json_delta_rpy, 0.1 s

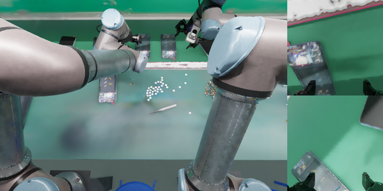R 736 -203 45, 11 27 -96, -72 -64 -26, 88. L 728 84 59, 46 -13 -88, 22 98 -3, 87. Camera 73 0 780, 42 1 -91, 1 -100 -1

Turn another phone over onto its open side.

{"right": {"position": {"x": -0.4, "y": -5.8, "z": 0.1}, "rotation": {"roll": 1.2, "pitch": 0.0, "yaw": -3.4}}, "left": {"grip": 1.00}}
